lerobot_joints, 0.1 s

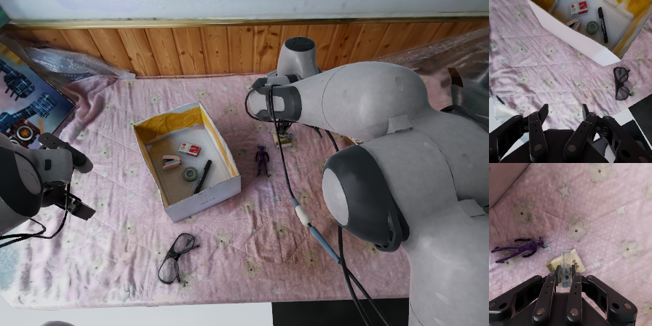R joints 19 41 -7 -96 6 136 -65, 663 -152 43, 0 0 -100, 96 -28 0, 26. L joints 45 -35 -37 -162 -32 131 66, 348 365 191, 7 -4 -100, -52 -85 0, 71. Camera 110 -26 845, 48 0 -88, 0 -100 0
{"right_j1.pos": 18.7, "right_j2.pos": 40.8, "right_j3.pos": -6.6, "right_j4.pos": -95.5, "right_j5.pos": 6.1, "right_j6.pos": 135.7, "right_j7.pos": -64.8, "right_grip.pos": 29, "left_j1.pos": 45.3, "left_j2.pos": -35.2, "left_j3.pos": -36.9, "left_j4.pos": -162.0, "left_j5.pos": -31.8, "left_j6.pos": 131.2, "left_j7.pos": 65.6, "left_grip.pos": 80}

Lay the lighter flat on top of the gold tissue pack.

{"right_j1.pos": 18.8, "right_j2.pos": 38.7, "right_j3.pos": -6.9, "right_j4.pos": -95.8, "right_j5.pos": 5.9, "right_j6.pos": 133.9, "right_j7.pos": -64.7, "right_grip.pos": 42, "left_j1.pos": 45.3, "left_j2.pos": -35.2, "left_j3.pos": -36.9, "left_j4.pos": -162.0, "left_j5.pos": -31.8, "left_j6.pos": 131.2, "left_j7.pos": 65.6, "left_grip.pos": 80}
